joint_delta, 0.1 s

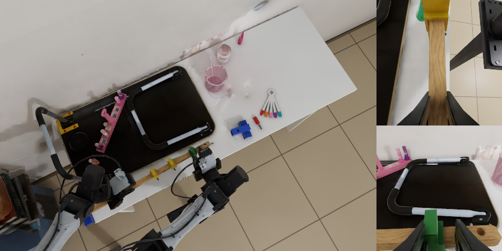R joints -77 40 19 -41 -69 -59, 182 -342 137, 95 4 -31, 4 -100 -2, 30. L joints -48 89 57 -29 31 27, 177 -76 113, -10 -65 -75, -98 -5 18, 16. Camera 15 -224 1249, 23 -12 -97, -45 -89 0

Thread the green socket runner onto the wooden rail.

R369670591158471098499 L501500500502502500484
